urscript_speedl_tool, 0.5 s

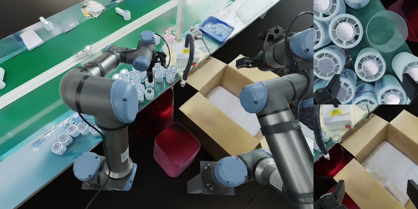R 381 591 497, 0 87 49, 100 2 -4, 87. L -46 917 696, 0 100 0, 14 0 -99, 88. Camera 1019, 0 88 48, 100 0 0

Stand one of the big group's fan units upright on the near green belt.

speedl(in_tool([0.000, 0.000, 0.000, 0.00, 0.00, 0.00]), a=5) # right
rq_move(1) # right
speedl(in_tool([0.001, 0.002, 0.055, 0.00, 0.00, 0.00]), a=5) # left
rq_move(52) # left
